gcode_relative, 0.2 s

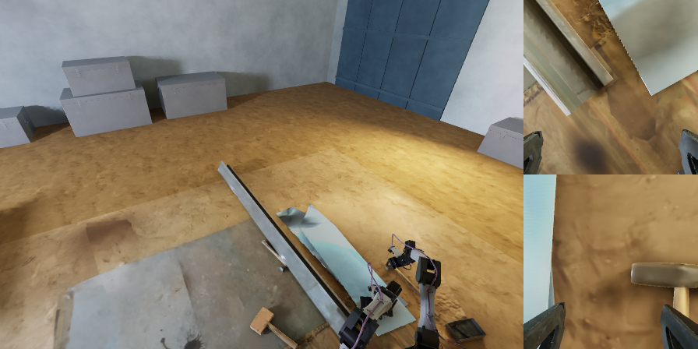R 502 -489 111, 45 14 -88, 10 -99 -11, 65. L 197 -74 304, 34 -13 -93, -41 -91 -2, 90. Camera -311 623 1552, 80 -21 -56, -26 -97 0

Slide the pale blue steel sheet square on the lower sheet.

T1 G91 G1 X16.2 Y28.3 Z-0.1 A2.8 B-3.8 C0.5 S77.1
T2 G91 G1 X-8.2 Y-32.2 Z-44.5 A0.1 B0.6 C-3.3 S89.6
